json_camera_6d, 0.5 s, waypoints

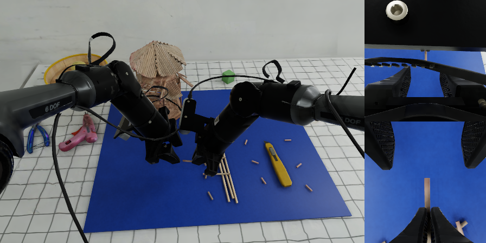R 36 92 540, -39 60 70, 11 -73 68, 3. L -17 69 526, 49 64 60, -12 73 -68, 42. Camera 535, 0 -66 -75
{"right": {"position": [0.036, 0.092, 0.540], "rotation": [-0.915, -0.342, -0.214, 0.113, -0.727, 0.677], "gripper": 0.003}, "left": {"position": [-0.017, 0.069, 0.526], "rotation": [0.866, -0.260, -0.427, -0.115, 0.726, -0.678], "gripper": 0.042}}

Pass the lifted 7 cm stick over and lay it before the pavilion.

{"right": {"position": [0.036, 0.092, 0.540], "rotation": [-0.915, -0.342, -0.214, 0.113, -0.727, 0.677], "gripper": 0.000}, "left": {"position": [0.002, 0.092, 0.548], "rotation": [0.866, -0.264, -0.425, -0.114, 0.722, -0.682], "gripper": 0.024}}
